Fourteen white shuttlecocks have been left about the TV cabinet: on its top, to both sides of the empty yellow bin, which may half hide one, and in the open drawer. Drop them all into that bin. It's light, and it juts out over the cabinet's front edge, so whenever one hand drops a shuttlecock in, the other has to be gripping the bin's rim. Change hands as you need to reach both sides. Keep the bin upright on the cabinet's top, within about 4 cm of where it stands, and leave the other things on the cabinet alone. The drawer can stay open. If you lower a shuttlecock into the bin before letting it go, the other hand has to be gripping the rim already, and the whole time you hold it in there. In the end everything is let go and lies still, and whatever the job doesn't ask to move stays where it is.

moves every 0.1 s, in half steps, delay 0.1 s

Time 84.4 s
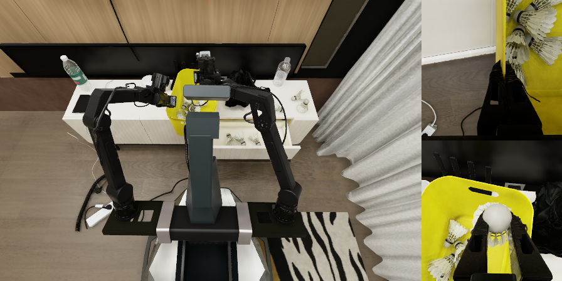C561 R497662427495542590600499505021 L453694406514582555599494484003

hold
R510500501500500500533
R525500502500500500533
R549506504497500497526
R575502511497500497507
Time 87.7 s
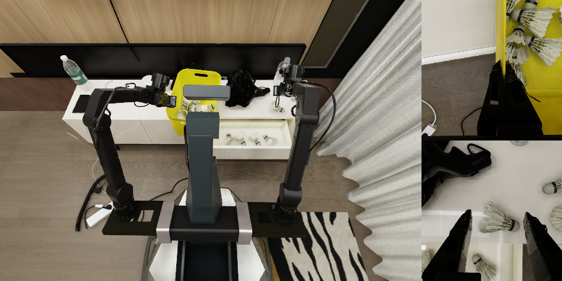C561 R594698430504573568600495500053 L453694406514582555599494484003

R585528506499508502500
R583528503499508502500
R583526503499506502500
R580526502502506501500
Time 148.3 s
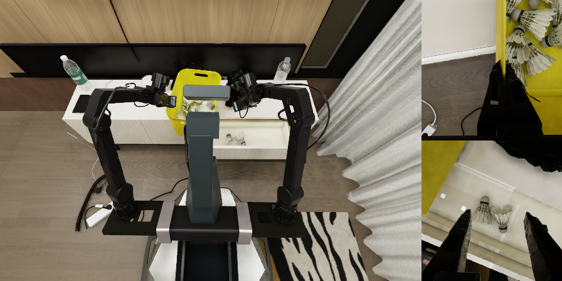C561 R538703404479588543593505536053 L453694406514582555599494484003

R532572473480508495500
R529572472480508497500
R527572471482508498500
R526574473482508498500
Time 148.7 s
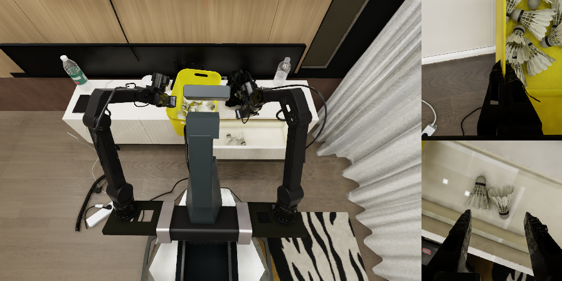C561 R543715398482593532595507531053 L453694406514582555599494484003

R525574470482508498500
R522570474484508497500
R519564475488508498500
R517564476487506500500
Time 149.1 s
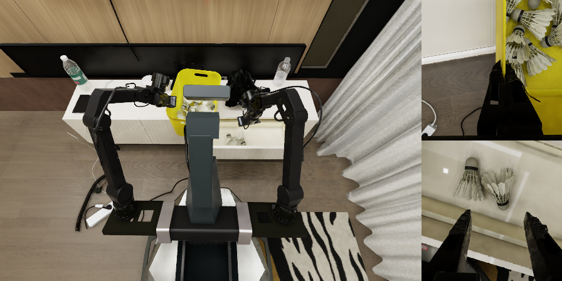C561 R547728394485596524596509526053 L453694406514582555599494484003

R517566476487506500500
R511546485492504499500
R508542488494504500500
R505540491
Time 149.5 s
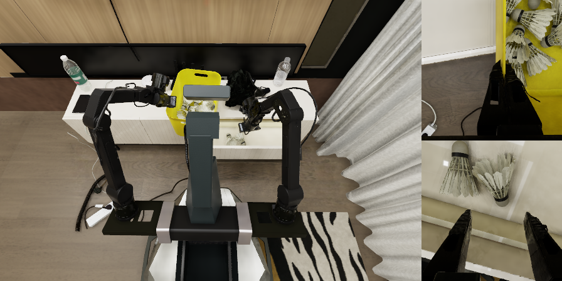C561 R549738390486597518597510523053 L453694406514582555599494484003

R505540491
R504538489494502498500
R503530492
R504524495
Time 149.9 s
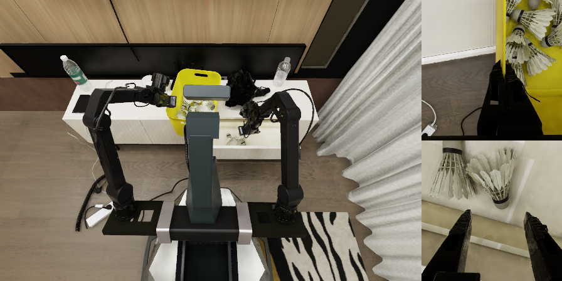C561 R550744388486598516597510522053 L453694406514582555599494484003

R503520497
R503518497497502501500
R503520497
R503518497
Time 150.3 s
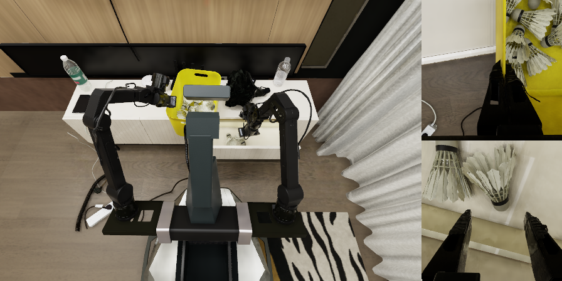C561 R550747388487598516597510521053 L453694406514582555599494484003

R503514499
R501508496
R500504500
hold
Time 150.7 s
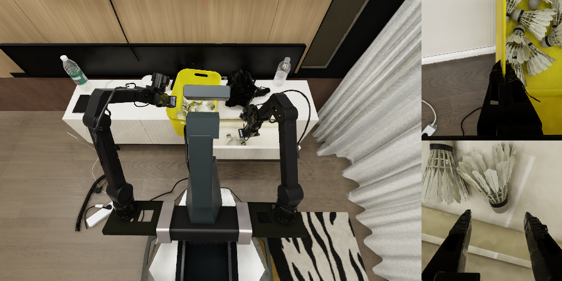C561 R551749388487598515597510520053 L453694406514582555599494484003

hold
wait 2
R500514500500500500489
R500526500500500500489
R499538496498500499494
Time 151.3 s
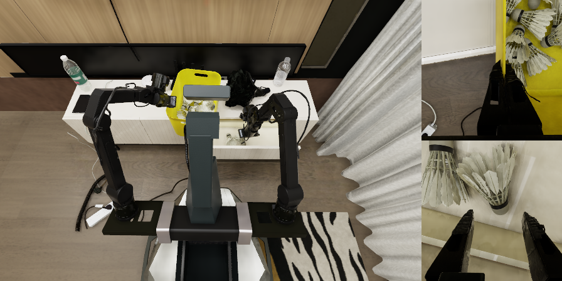C561 R551751388486598516597510520046 L453694406514582555599494484003

R500540494
R500536494
R499530496
R499524496
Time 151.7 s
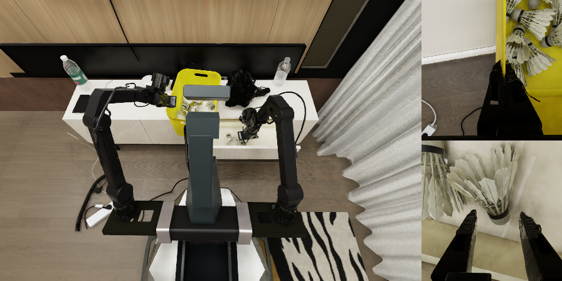C561 R550757388487598515597510520043 L453694406514582555599494484003

R499520496
R499518496
R499518496
R501518496
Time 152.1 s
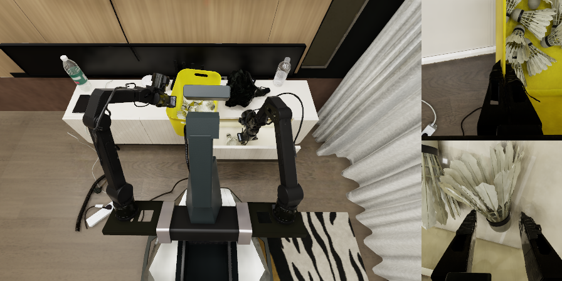C561 R550760387487598515597510520043 L453694406514582555599494484003

R501512498
R501506498
hold
hold
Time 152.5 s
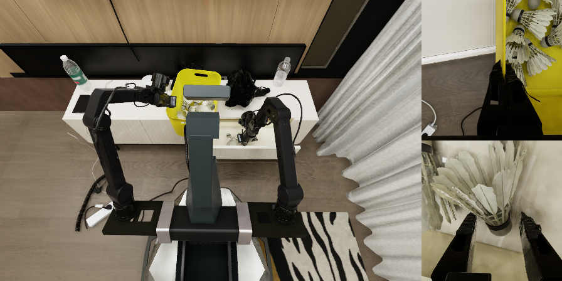C561 R550762387487598515597510520043 L453694406514582555599494484003

hold
R499500502500500500460
R500500500500500500460
R501500498500500500471
R500500500500500500484
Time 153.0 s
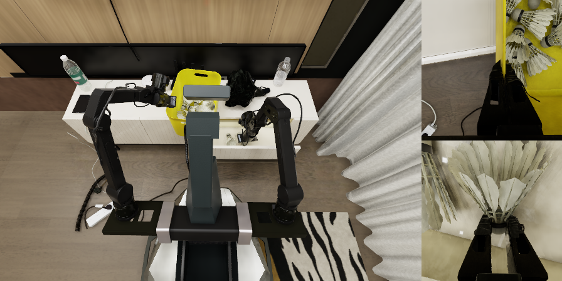C561 R550762387487598515597510520016 L453694406514582555599494484003

R500500500500500500484
R500500500500500500484
R497470501
R497440503502500501490
R490402516508498501490
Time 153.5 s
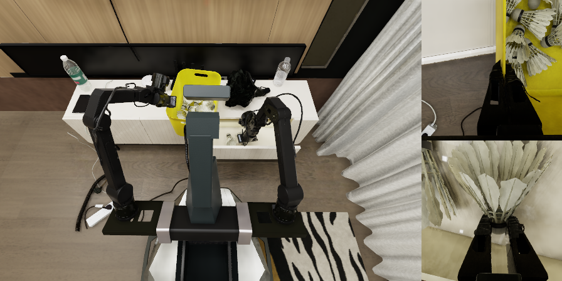C561 R551760386487598513597510520016 L453694406514582555599494484003

R482378528515496501490
R473368537519494500490
R467364546523494500490
R462368548525494500490
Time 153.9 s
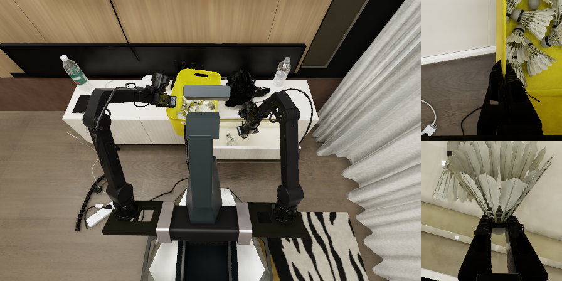C561 R548741390487597520597508524016 L453694406514582555599494484003

R459370547527494501490
R456374548529494501490
R452374547529494501490
R451376545531496502490
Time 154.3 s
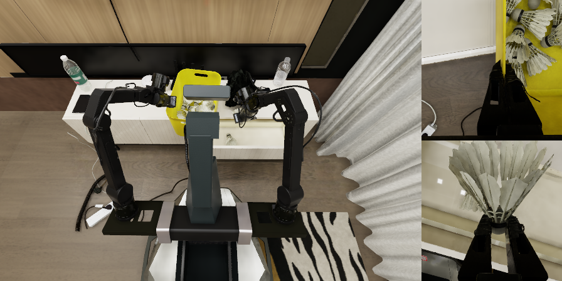C561 R540716400488592537596501529016 L453694406514582555599494484003

R447378543530496504490
R442382540530496504490
R440384539530496504490
R431390536530496506490
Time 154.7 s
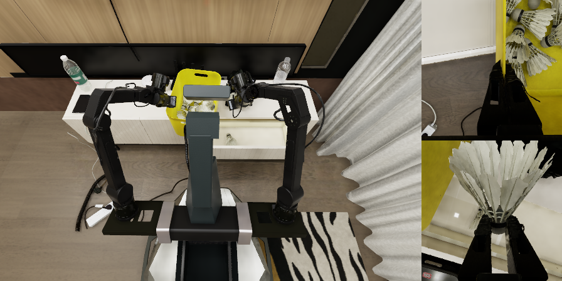C561 R532696408487584553595496530016 L453694406514582555599494484003

R425394536530498506490
R409410532528500503490
R395426530525498502490
R404460520516496501490
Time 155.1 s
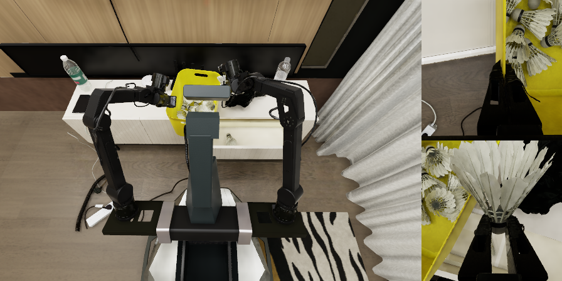C561 R519676416486571569596492527016 L453694406514582555599494484003

R427488511508496501490
R449502506
R462502506503498499490
R469500504
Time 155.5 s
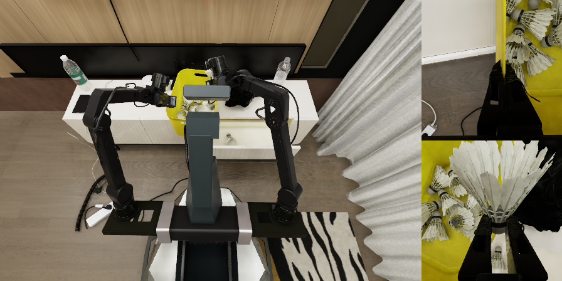C561 R507672418484566573595491529016 L453694406514582555599494484003

R476500502
R480498504
R482498504503500499490
R482500504
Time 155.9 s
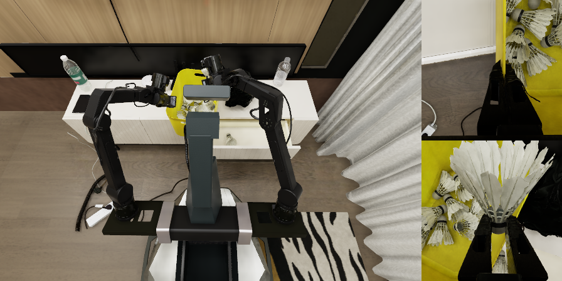C561 R503671419484565574595491529016 L453694406514582555599494484003

R480500502
R485500501
R492502499
R496504499
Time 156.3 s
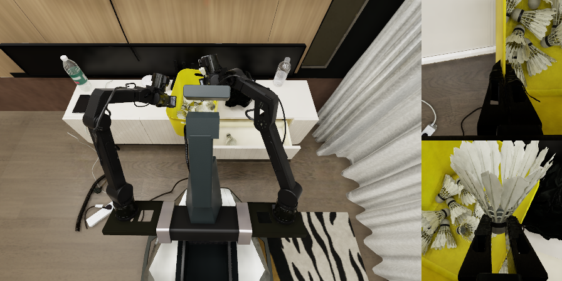C561 R501670420484564575595490529016 L453694406514582555599494484003

hold
hold
R510500491500502500538
R520500486498502499538
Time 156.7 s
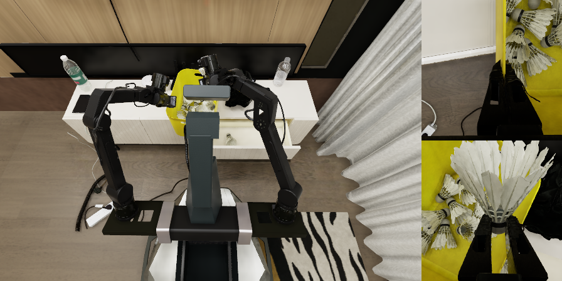C561 R500671420484565575595490529020 L453694406514582555599494484003

R540504469494502498530
R557498462496502499510
R567504457494502498500
R570508456494504498500
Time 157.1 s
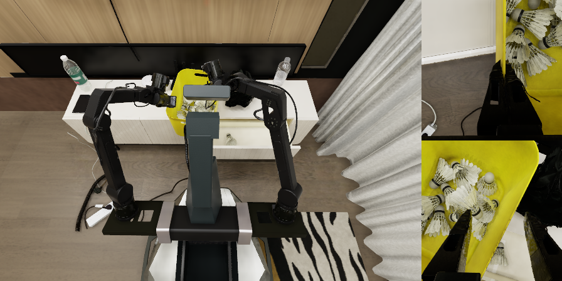C561 R506674414486568572595489529053 L453694406514582555599494484003

R567514457494504498500
R564522456494502498500
R561524457496502499500
R559528457494504498500
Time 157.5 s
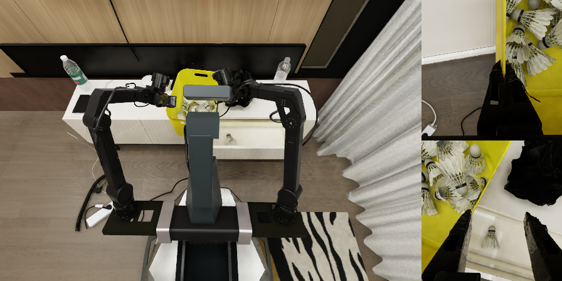C561 R518679405489572569595487528053 L453694406514582555599494484003

R557534456494504498500
R554536459494502498500
R553542463494502498500
R551544467493504496500
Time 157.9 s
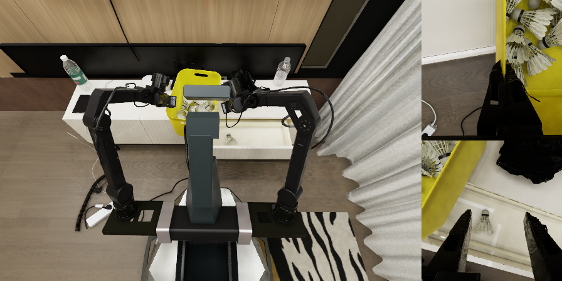C561 R527687397491575566595487528053 L453694406514582555599494484003

R546552471493502496500
R540560476491502497500
R534568488491502497500
R527572501491502495500
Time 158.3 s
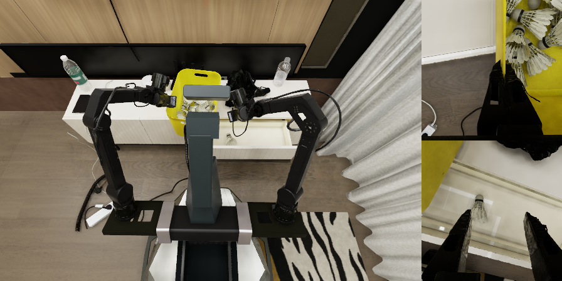C561 R535699392493579561595487528053 L453694406514582555599494484003

R516576516491502495500
R506580521491500497500
R497580527492498497500
R495582528492498497500
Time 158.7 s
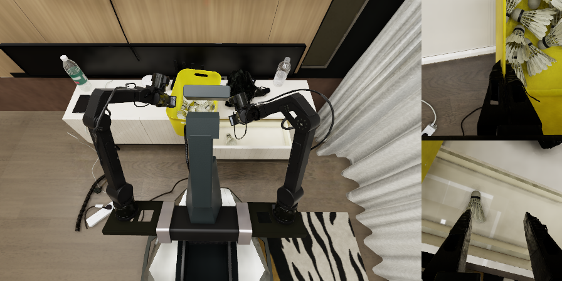C561 R536710395494581558595487528053 L453694406514582555599494484003

R493582527492498497500
R491578527492500497500
R488576523494498498500
R486570516494498500500
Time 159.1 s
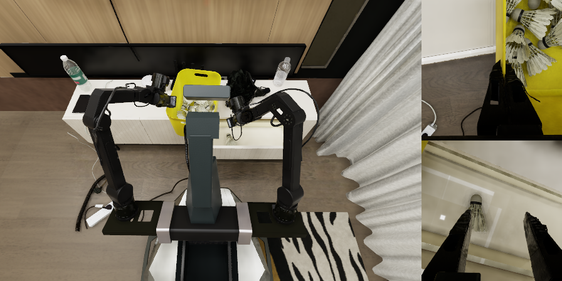C561 R534725400494583555594487531053 L453694406514582555599494484003

R489568509
R488560504496498501500
R489554502
R490552499
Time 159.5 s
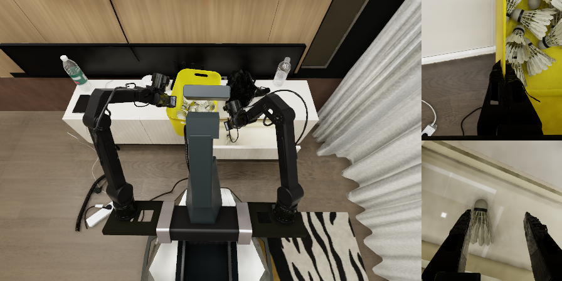C561 R532734402493585553594488532053 L453694406514582555599494484003

R491548495496498499500
R492544491
R494538494
R495530496
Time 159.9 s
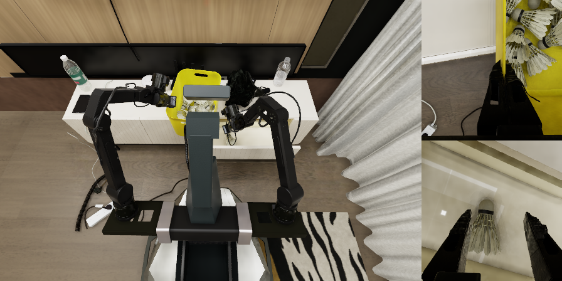C561 R530742401493585551594488533053 L453694406514582555599494484003

R497524497
R498520495497498501500
R498518495
R499518497
